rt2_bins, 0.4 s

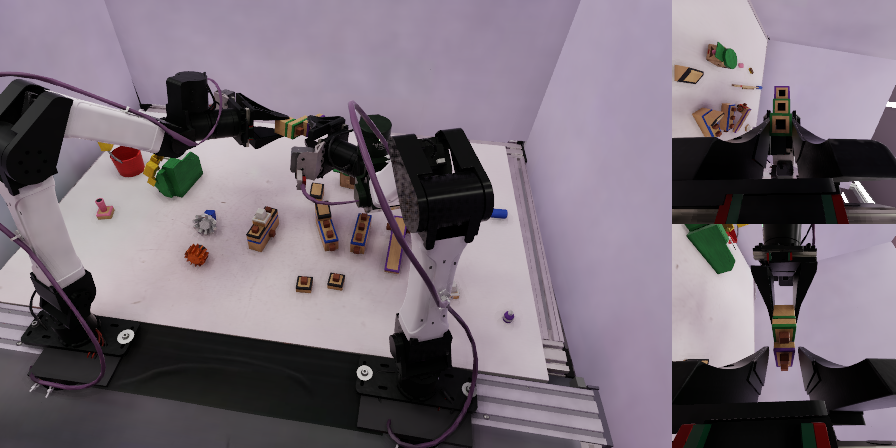R 404 -48 221, 43 90 2, 17 -10 98, 48. L 415 13 228, 63 -75 -19, 18 -9 98, 31. Camera -346 -219 727, 70 11 -71, 15 -99 0

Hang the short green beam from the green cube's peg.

0 124 120 129 128 127 128 120 129 129 128 128 128 128 203
